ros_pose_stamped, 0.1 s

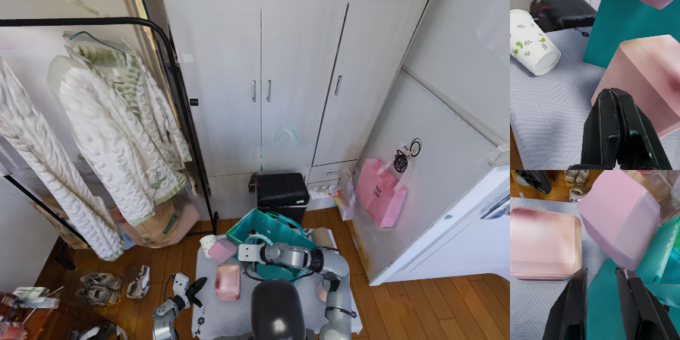R 279 90 217, 26 68 -68, 95 -7 29, 19. L 238 236 115, 71 -62 -32, -55 -78 31, 0. Camera -68 68 1039, 67 -3 -74, -4 -100 1
right_pose: {position: {x: 0.2789, y: 0.0902, z: 0.2169}, orientation: {x: -0.632, y: -0.665, z: -0.366, w: 0.155}}
right_gripper: {position: 0.0191}
left_pose: {position: {x: 0.2375, y: 0.2356, z: 0.1154}, orientation: {x: 0.798, y: -0.158, z: 0.503, w: 0.291}}
left_gripper: {position: 0.0000}

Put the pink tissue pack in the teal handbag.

right_pose: {position: {x: 0.2560, y: 0.0896, z: 0.1856}, orientation: {x: -0.531, y: -0.765, z: -0.344, w: 0.121}}
right_gripper: {position: 0.0000}
left_pose: {position: {x: 0.2376, y: 0.2342, z: 0.1062}, orientation: {x: 0.778, y: -0.201, z: 0.498, w: 0.327}}
